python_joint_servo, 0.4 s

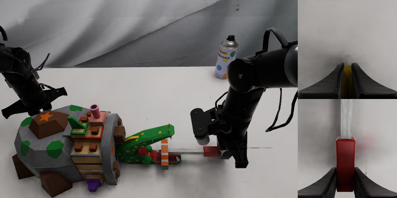R joints 21 107 -64 1 52 -68, 299 -178 37, -3 0 -100, 100 -3 -3, 20. L joints -1 124 -84 6 48 -36, 436 326 36, 14 11 -98, 55 -83 -2, 10. Camera 27 -15 471, 73 4 -68, 0 -100 -5
right.servo_j([0.372, 1.864, -1.122, 0.019, 0.911, -1.179])
right.gripper.move(0.020)
left.servo_j([-0.011, 2.157, -1.458, 0.108, 0.844, -0.635])
left.gripper.move(0.010)

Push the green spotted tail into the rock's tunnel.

right.servo_j([0.383, 1.875, -1.096, 0.027, 0.860, -1.174])
right.gripper.move(0.008)
left.gripper.move(0.000)
